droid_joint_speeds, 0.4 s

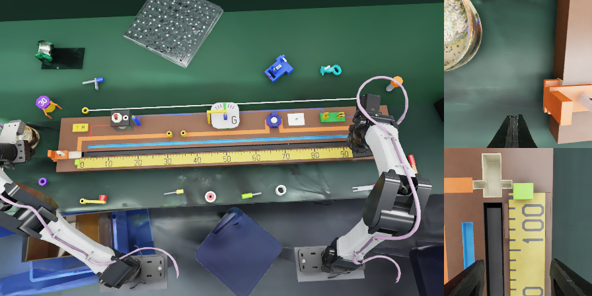R joints -13 111 77 -52 19 77, 348 -445 74, 0 -34 -94, -100 1 -1, 48. L joints 46 142 131 -75 17 45, 379 634 83, 26 -16 -95, 0 -99 17, 0. Camera 81 24 1084, 27 -1 -96, -5 -100 0

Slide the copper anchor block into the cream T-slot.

[0.00, 0.00, 0.00, 0.00, 0.00, 0.00, 0.47, -0.02, -0.01, -0.18, 0.16, 0.02, -0.02, 1.00]
